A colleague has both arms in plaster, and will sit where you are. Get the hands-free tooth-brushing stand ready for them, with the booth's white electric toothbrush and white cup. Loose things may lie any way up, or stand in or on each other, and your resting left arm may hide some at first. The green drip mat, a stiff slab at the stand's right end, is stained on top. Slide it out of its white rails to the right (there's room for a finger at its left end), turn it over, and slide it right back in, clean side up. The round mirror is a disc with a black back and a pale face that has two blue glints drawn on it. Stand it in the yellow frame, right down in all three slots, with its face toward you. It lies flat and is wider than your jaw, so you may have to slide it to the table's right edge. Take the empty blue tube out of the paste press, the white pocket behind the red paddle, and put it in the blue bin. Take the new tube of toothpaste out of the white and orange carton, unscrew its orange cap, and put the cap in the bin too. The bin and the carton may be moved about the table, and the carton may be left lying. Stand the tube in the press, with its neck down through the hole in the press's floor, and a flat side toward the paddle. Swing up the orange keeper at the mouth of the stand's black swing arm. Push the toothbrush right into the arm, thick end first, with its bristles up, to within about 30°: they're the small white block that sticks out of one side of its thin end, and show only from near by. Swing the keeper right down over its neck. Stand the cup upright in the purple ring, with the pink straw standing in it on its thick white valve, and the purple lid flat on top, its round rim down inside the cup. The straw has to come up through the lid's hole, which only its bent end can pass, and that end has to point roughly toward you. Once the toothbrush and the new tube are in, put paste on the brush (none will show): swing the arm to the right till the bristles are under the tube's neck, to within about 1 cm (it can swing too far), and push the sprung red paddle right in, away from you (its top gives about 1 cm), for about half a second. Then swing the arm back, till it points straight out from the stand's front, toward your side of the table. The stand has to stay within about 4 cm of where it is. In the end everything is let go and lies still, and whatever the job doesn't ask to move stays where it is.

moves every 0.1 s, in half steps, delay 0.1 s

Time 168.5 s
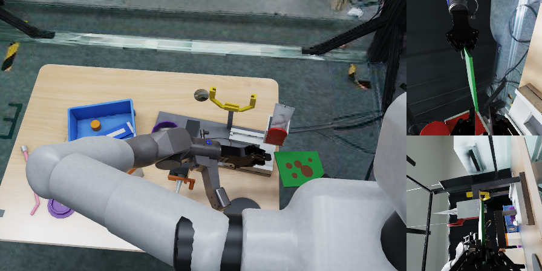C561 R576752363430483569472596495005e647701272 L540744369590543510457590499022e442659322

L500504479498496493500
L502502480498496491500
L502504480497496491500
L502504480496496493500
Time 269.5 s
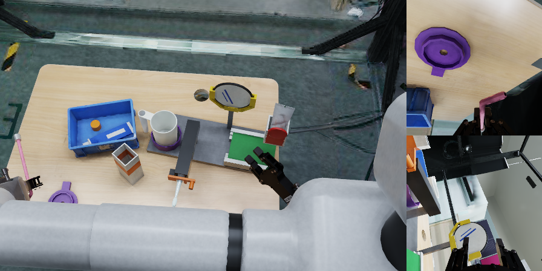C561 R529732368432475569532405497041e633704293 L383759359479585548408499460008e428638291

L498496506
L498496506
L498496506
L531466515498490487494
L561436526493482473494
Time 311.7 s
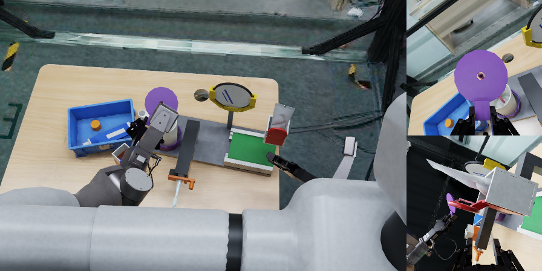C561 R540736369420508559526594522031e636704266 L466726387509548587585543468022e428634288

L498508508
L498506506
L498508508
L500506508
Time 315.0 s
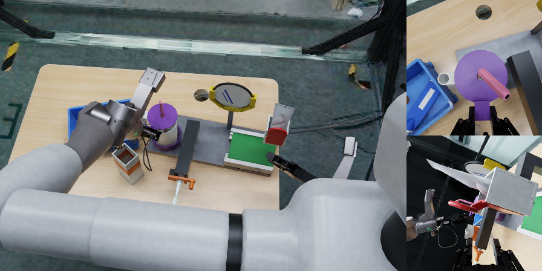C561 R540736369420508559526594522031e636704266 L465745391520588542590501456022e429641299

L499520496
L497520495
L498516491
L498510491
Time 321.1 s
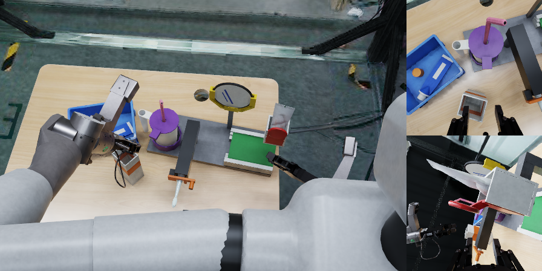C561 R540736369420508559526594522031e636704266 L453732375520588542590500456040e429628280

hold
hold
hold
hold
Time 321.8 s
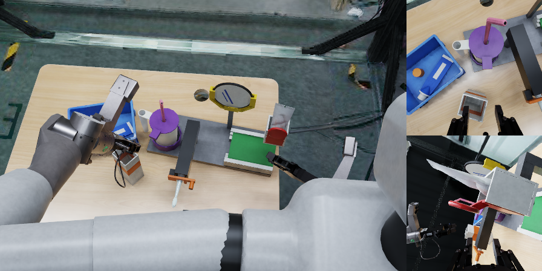C561 R540736369420508559526594522031e636704266 L453732375520588542590500456040e429628279

done
